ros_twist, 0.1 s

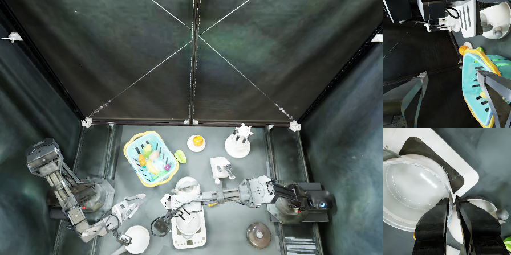R -61 46 89, -3 -4 -100, 64 76 -5, 7. L -42 192 258, 55 -77 -31, -17 26 -95, 67. Camera -225 18 1247, 45 -2 -89, 1 -100 2

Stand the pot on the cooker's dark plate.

right_twist: {linear: {x: 0.001, y: 0.003, z: 0.088}, angular: {x: 0.05, y: 0.02, z: -0.01}}
right_gripper: {position: 0.023}
left_twist: {linear: {x: 0.000, y: 0.000, z: 0.000}, angular: {x: 0.00, y: 0.00, z: 0.00}}
left_gripper: {position: 0.067}
